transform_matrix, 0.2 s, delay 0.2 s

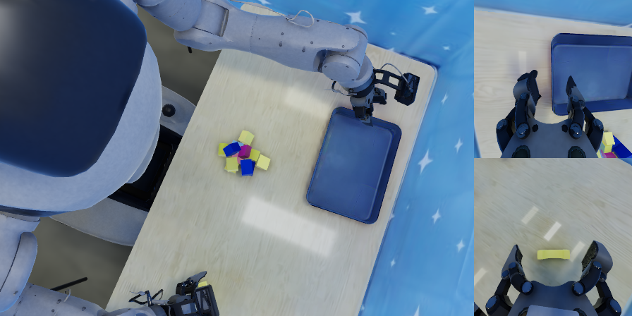R 323 -236 60, 59 48 -64, 63 -78 0, 121. L 511 335 65, 55 -8 -83, 7 -99 14, 51. Camera 308 -59 1103, -6 15 -99, 92 39 0
right matrix: 0.500 0.629 0.595 0.323 0.406 -0.777 0.481 -0.236 0.765 0.000 -0.644 0.060; gripper: 0.121
left matrix: 0.835 0.072 0.546 0.511 0.137 -0.987 -0.079 0.335 0.534 0.140 -0.834 0.065; gripper: 0.051

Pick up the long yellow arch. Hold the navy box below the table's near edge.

right matrix: 0.498 0.634 0.592 0.326 0.410 -0.773 0.484 -0.236 0.765 0.001 -0.645 0.030; gripper: 0.113
left matrix: 0.841 0.074 0.536 0.512 0.137 -0.987 -0.079 0.334 0.523 0.140 -0.841 0.034; gripper: 0.038
